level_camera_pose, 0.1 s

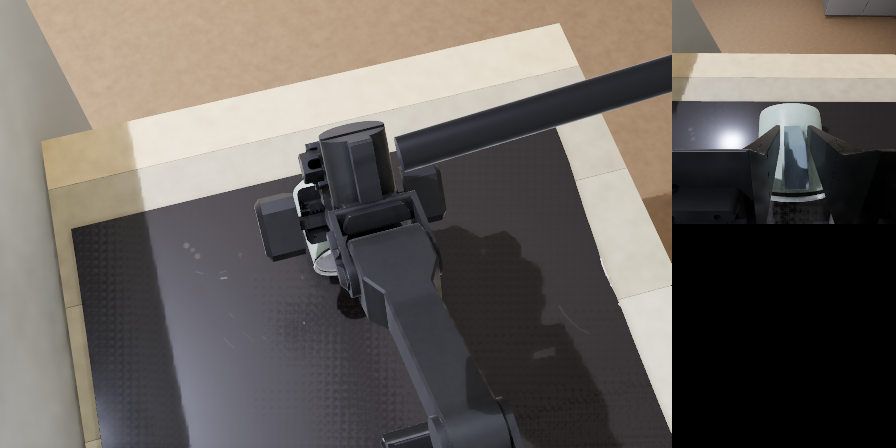R 3 812 400, -17 75 64, 97 0 26, 25. Camera 927, 0 91 41, 100 0 0
R501703350483575564597500526025

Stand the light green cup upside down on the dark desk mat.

R501703350486585550597500526026
